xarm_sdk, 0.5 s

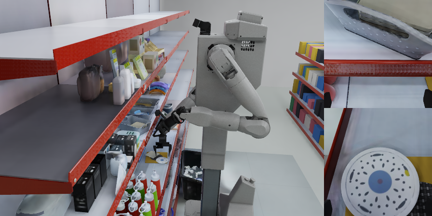R 360 -42 31, -9 74 -67, 99 11 -2, 89. L 365 234 345, 77 -4 -63, -3 -100 2, 89. Camera 121 1789 1073, 12 -93 -34, -99 -13 0
right.set_servo_cartesian([360.0, -42.4, 30.9, -178.6, -48.1, 95.0])
right.set_gripper_position(844)
left.set_servo_cartesian([364.5, 234.0, 344.9, 178.0, -50.9, -0.4])
left.set_gripper_position(842)

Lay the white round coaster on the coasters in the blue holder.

right.set_servo_cartesian([359.2, -35.4, 21.6, -178.4, -48.1, 94.8])
